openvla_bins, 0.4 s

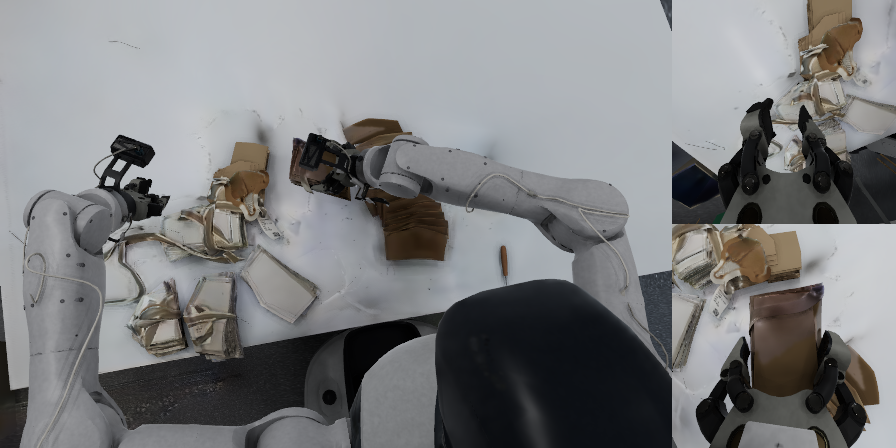R -34 -125 1005, -67 -8 74, 30 -94 18, 94. L -368 -56 914, 14 -21 97, 94 33 -7, 32. Camera 1072, 0 -19 -98

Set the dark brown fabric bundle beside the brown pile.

105 133 144 128 128 128 113 128 128 128 128 128 128 68
